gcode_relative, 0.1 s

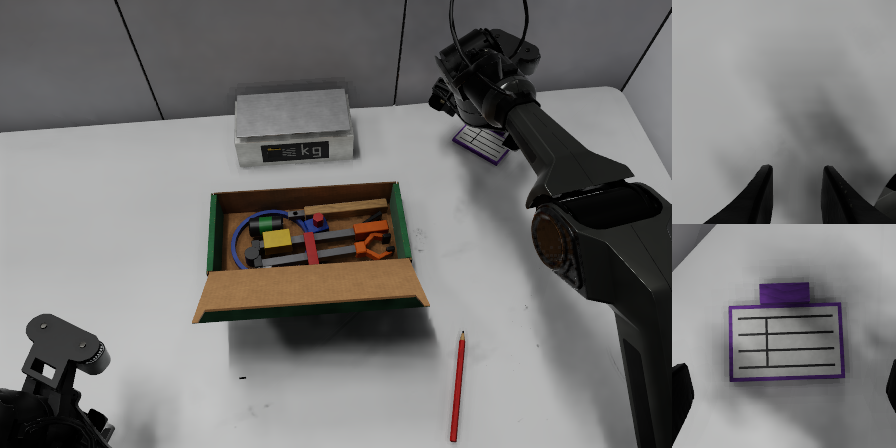R 562 -292 69, 34 -36 -87, -72 -70 1, 100. L 171 235 72, 19 -12 -97, -51 -86 1, 24. Camera 12 -8 677, 54 -6 -84, -10 -99 0

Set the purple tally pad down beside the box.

T1 G91 G1 X3.8 Y-4.0 Z-10.8 A0.0 B0.0 C0.0 S100.2
T2 G91 G1 X0.0 Y0.0 Z0.0 A0.0 B0.0 C0.0 S24.7
